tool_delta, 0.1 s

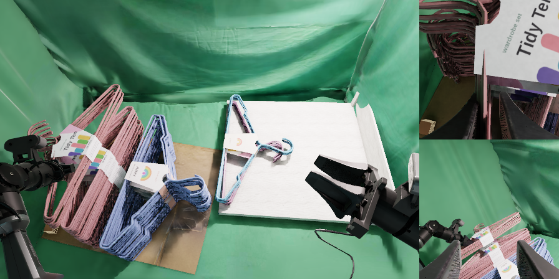R 144 398 190, -81 -8 58, 49 45 75, 46. L -454 617 328, -11 79 60, 98 0 18, 16. Camera 910, -7 84 54, 100 8 0

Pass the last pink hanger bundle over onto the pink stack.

R500500500500500500501 L482499527501501500484
